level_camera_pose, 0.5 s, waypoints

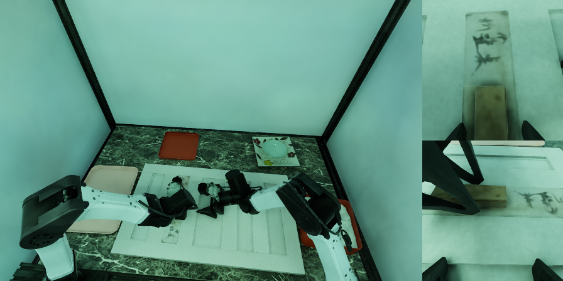R -31 793 423, -89 45 9, 9 -2 100, 80. L -123 780 407, 7 77 64, 99 0 -12, 54. Camera 817, 1 72 70, 100 -1 0
R492698356411545509509498600080 L469695352507577564599500488054

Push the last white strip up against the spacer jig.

R494691356410543510509495599080 L469695352507577564599501489054
